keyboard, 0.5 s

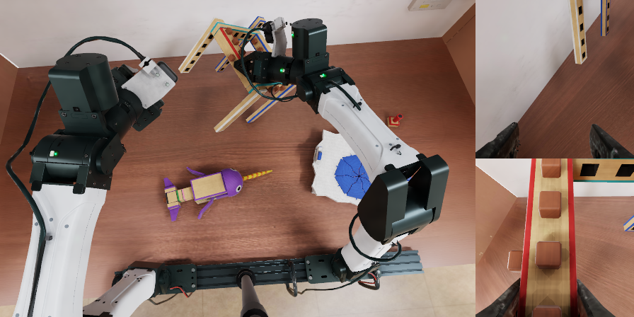R 12 524 427, -79 40 46, 60 62 50, 31. L -187 433 307, 5 54 84, 62 64 -45, 45. Camera 786, 0 95 32, 100 0 0

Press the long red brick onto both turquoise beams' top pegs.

R> a11 f34 w26 k17 q5 j18 x31
